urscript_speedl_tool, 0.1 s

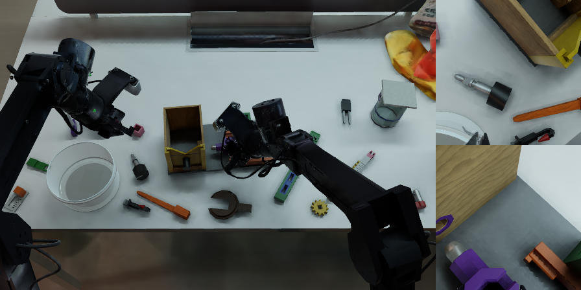R 28 799 481, -53 72 44, 63 -1 77, 28. L -208 680 442, 30 94 17, 80 -15 -58, 0. Camera 852, 0 86 51, 100 0 0

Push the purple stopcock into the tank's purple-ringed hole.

speedl(in_tool([0.016, -0.030, 0.022, 0.00, 0.00, 0.00]), a=5) # right
rq_move(255) # right
speedl(in_tool([0.095, 0.063, 0.073, 0.19, -0.10, -0.09]), a=5) # left
rq_move(255) # left
